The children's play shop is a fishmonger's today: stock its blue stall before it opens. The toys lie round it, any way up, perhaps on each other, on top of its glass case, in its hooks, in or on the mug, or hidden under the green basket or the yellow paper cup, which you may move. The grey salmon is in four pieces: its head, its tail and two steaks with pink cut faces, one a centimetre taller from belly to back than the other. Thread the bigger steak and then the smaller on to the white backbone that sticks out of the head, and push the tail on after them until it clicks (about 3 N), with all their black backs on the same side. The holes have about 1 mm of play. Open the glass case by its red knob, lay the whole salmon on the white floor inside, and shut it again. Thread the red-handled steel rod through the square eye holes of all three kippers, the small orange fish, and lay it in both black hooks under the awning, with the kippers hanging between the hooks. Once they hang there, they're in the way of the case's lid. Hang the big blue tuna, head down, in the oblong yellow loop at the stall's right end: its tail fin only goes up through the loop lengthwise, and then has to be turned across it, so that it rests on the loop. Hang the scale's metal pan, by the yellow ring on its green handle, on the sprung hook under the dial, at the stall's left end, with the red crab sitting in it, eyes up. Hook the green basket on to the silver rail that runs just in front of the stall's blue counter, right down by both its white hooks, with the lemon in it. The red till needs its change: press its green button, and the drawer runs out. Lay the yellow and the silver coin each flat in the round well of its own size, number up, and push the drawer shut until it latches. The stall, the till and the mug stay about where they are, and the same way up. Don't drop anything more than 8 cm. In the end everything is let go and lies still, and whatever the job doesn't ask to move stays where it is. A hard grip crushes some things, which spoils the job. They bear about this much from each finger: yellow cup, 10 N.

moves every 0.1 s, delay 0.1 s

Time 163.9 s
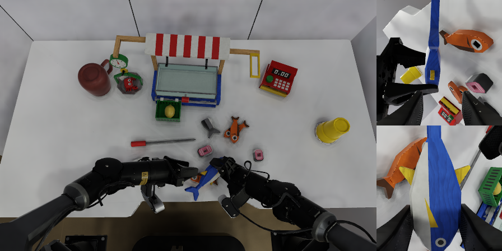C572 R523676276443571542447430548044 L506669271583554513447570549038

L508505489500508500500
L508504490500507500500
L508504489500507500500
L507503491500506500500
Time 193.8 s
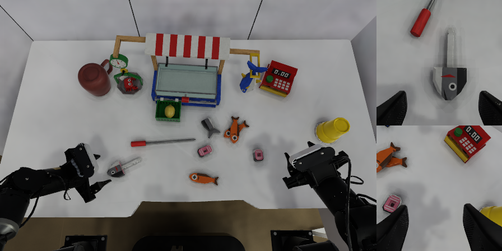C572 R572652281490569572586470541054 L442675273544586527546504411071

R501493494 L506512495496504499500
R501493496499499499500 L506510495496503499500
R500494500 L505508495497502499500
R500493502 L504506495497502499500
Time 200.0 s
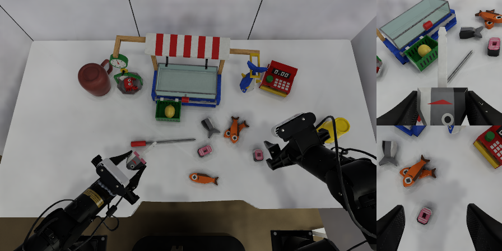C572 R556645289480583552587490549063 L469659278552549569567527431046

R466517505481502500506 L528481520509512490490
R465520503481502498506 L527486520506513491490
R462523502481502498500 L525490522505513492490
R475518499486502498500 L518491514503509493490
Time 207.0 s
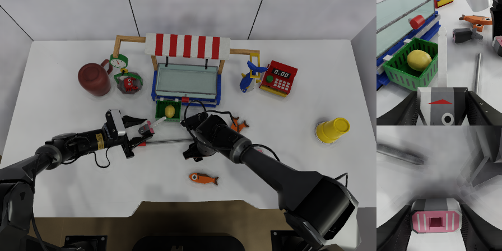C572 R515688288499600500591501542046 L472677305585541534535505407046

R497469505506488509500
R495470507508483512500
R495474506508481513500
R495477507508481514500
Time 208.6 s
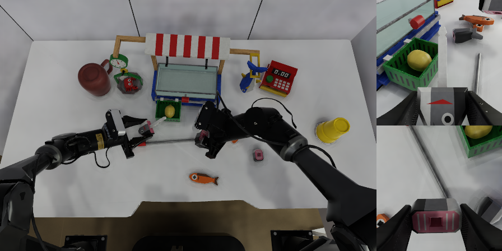C572 R511668296442581507529512595046 L472677305585541534535505407046

R492488503507480514500 L492487485501502500490
R490489502507479514500 L495490478500505500490
R489487504508479514500 L499496474499507499490
R487485504508480515500 L512506477499508499490
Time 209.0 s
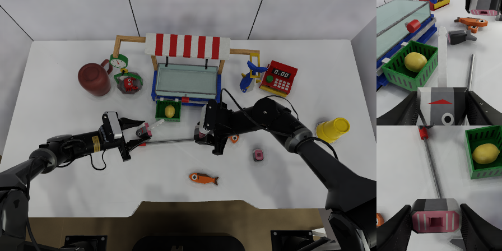C572 R509667298432573499507507600046 L471675300586541531532505405046

R487486504507481514500 L520509481499508499490
R490488502505486511500 L520509487500507500490
R491489501504489509500 L519505492499505500490
R493489501504491508500 L517502496500503500490
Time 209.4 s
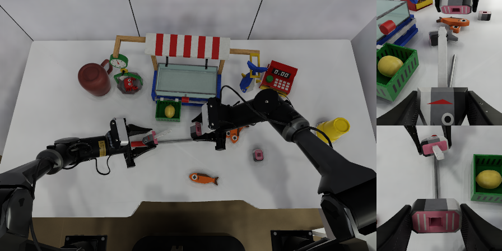C572 R506665299425566492490502600046 L477677295588541524524504403046

R493489501503492507500 L516500500500502500490
R494490501502493507500 L513499502501502500490
R494490500502495506500 L511499503
R495490500502495506500 L509500502
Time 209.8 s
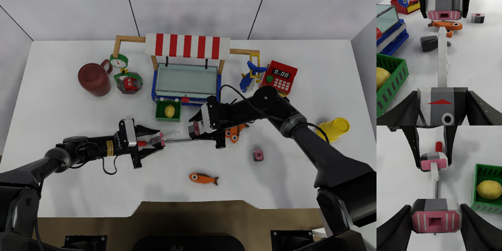C572 R505665299423563488484499599046 L482677295589540521520505402046

R495490501502495505500 L508500502499500500490
R495490501501495505500 L508500502
R495491501501496505500 L508500502500500500490
R496491500501497505500 L505500502
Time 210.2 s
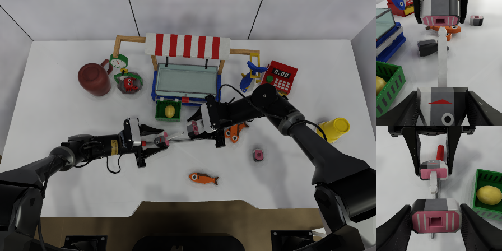C572 R504665300422561486480497598046 L485676295590540520519505402046

R497491500501498504500 L502500502
R498491500500498504500 L500500502
R498491500500499503500
R498491500500499503500
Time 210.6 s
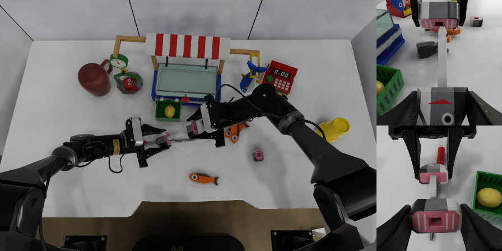C572 R504664300421560485479496598046 L486676295590540520519505402046

R498492500500499503500
R499494500
R499497500
hold
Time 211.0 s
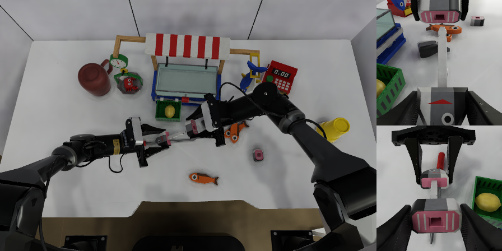C572 R503663300420558485478496598046 L486676296589540520520505402046

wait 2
R498501499
R497502498
R496504497
R495505497
R494507497
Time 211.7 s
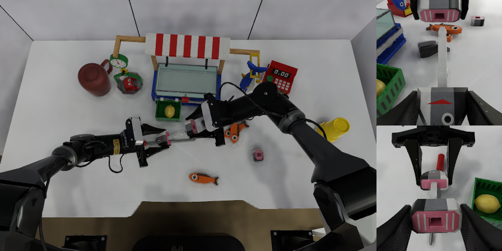C572 R503662299420557485478495597046 L486676296589540520520505402046

R494508497
R494509498
R495510498
R495511498
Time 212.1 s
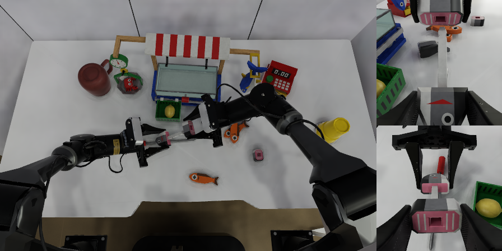C572 R501663299420557485478495597046 L486676296589540520520505402046

R494511498
R496509499
R498508499
R498507498
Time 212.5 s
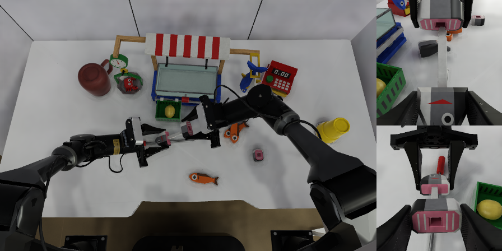C572 R500664299420557485478495597046 L486677296589541520520505402046

R498507498
R498507498
R498507498
R498506498
R499505498 L501499499
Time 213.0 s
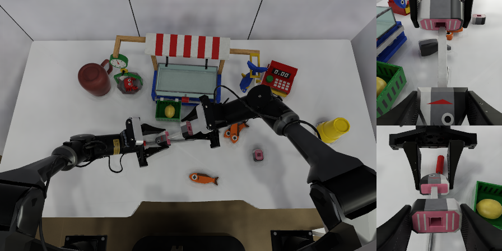C572 R500664299420558486479495598046 L486677296589541521521505402046

R499504498 L502498499
R499503497 L502497499
R499502498 L502497499
R499502498 L501497499
R499502498 L501497499
R499502498 L501497499
R499501498 L502497499
R500501498 L502497499
R500501498 L501497499
R500501498 L501497499
L502497500
L502497500
L501497500
R504498500 L501498500
R508495502 L501498500
R511493502 L501498500
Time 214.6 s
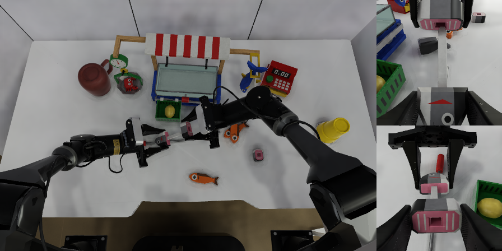C572 R500665299420558486479495598046 L485678296589541520520505402046

R514491502 L501498500
R512491504 L498504501
R511492507 L495506503
R511493508 L495506504499498503490
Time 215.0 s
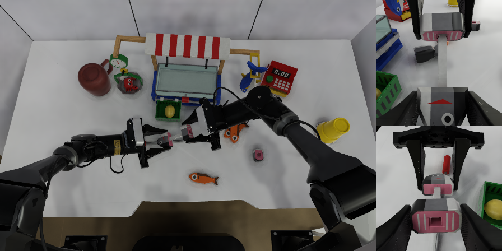C572 R500665297420557482476497597046 L487675295591538518518504402046

R511493508 L495506504499498502490
R511492508502502499500 L495506504499498502490
R511492508502502499500 L496505503
R509493508 L497505502
R505494506 L498503501
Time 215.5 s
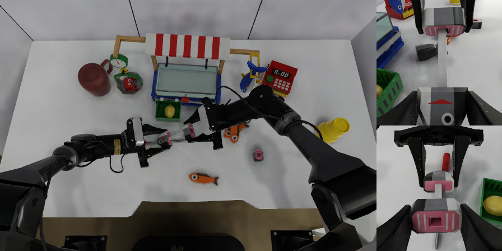C572 R503665298421559483477498597046 L486676296590539520520505402046

R501493504 L499503499
R498493502 L500503498
R497494502 L501503498
R498496501 L501503498
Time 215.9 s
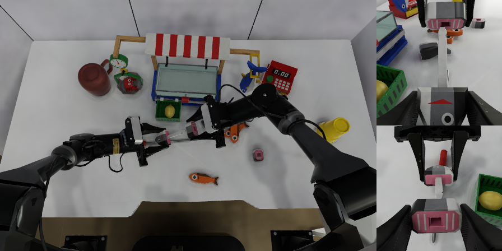C572 R504664299421559484478496597046 L486676296590539521520505402046

R498498500 L501502498
R498499499 L501502498
L500502498
L500501499
L501501499
hold
R497500500
R495501500
R494502500
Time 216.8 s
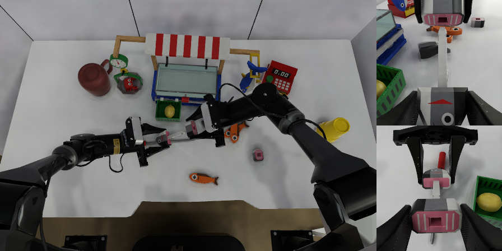C572 R503663299420558484478496597046 L486676296590539520520504402046

R493504500
R494505501
R494507502
R494509503
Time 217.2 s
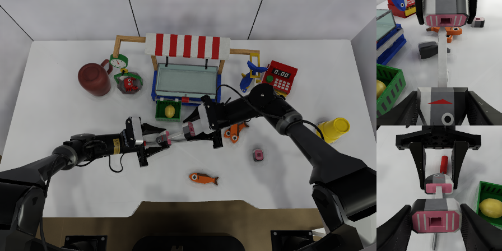C572 R501663298420558483477496597046 L486676296590540520520504402046

R494510503
R496510503
R497509503
R498508503
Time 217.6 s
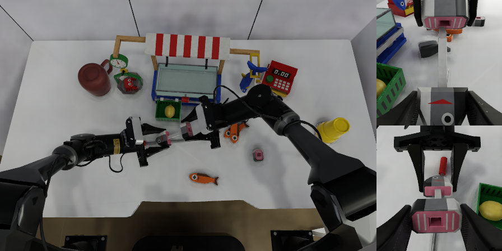C572 R500663298420558484477496597046 L486677296589540520520504402046

R498508503
R498508502
R498508502
R499507502 L500498499
R499505501 L501497499
R499504501 L501496498
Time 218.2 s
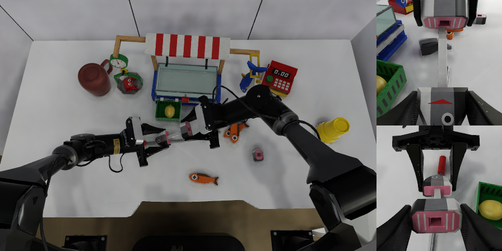C572 R500664298420558485478496598046 L486677296589541520521504402046

R500503500 L502496498
R500503500 L502496499
L502496499
L502496499
L502496499
L502496499
R504499501 L502497499
R508496502 L502497499
R510494502 L502497499
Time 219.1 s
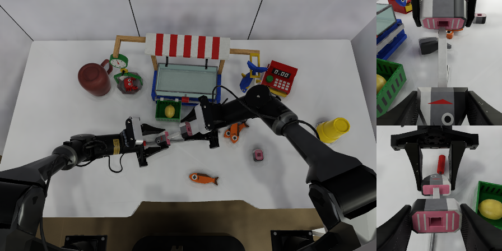C572 R500665299420558485479496598046 L486677296589541520520504402046

R511493501 L501498500
R511492501
R509492502 L498504502
R509492502 L497504502
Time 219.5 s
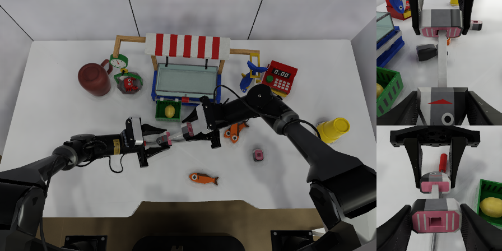C572 R501665298421558483477497597046 L487676295590538519519503402046

R508492503 L497504503
R508492503 L497504503
R508492503 L497504503
R508492503 L497504502
R506493501 L497503502
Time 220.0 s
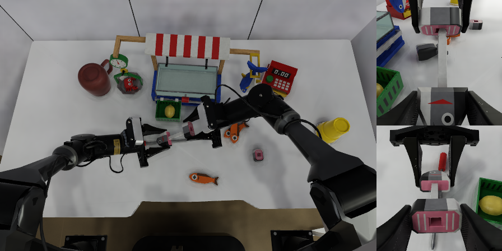C572 R502665299421559484478497598046 L487676295590539519520503402046

R503493499 L498502502
R500493498 L498502502
R499496498 L498502502
R499498499 L498502501
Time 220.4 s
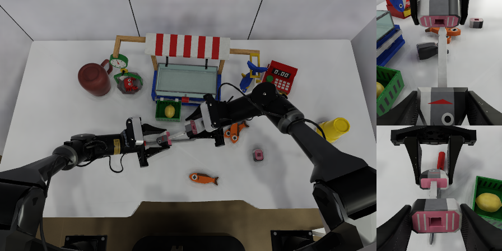C572 R503663299420559484478496597046 L486676296590539520520504402046

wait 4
R498501499
R497503498
R497502498
R498502499
R498502499
R498502499
R499502499
R499502500
R499502500
R499502500
R499502500
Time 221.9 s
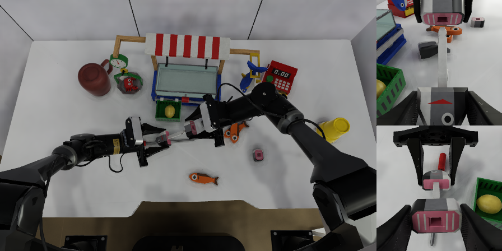C572 R503663299421559484478496597046 L486676296590540520520504402046

hold
hold
hold
hold
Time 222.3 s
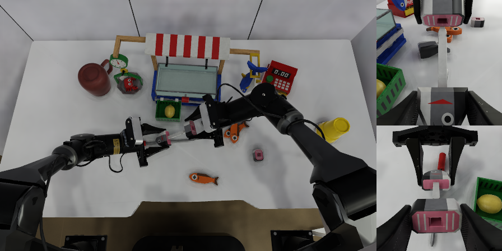C572 R502663299420559484478496598046 L486676296590540520520504402046

R499502500
R497503499499500500500
R495505499
R494506499
R493507499
R494509499
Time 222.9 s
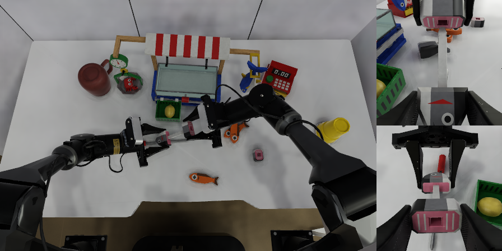C572 R501663299420558485478496598046 L486676296590540520520504402046

R496508500
R498507500
R498506499 L501498499
R498506499 L501498499
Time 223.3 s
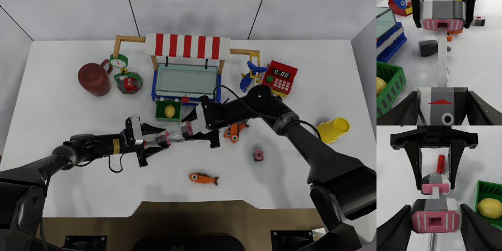C572 R500664299420558485479496598046 L486677296589540520521504402046

R498506499 L501498499
R498505499 L502498499
R499503499 L502497500
R499502499 L502496500
R499502499 L502496500
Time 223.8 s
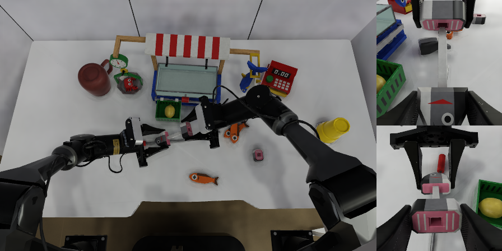C572 R500665299420558485479497598046 L485678296589541520521504402046

L502496500
L502496500
L502496500
L502497500
R504498501 L502497500
R508495502 L502497500
R511493502 L502497500
R514492503 L502497500
R512492502
R511492503 L497504502
R509492504 L496504502
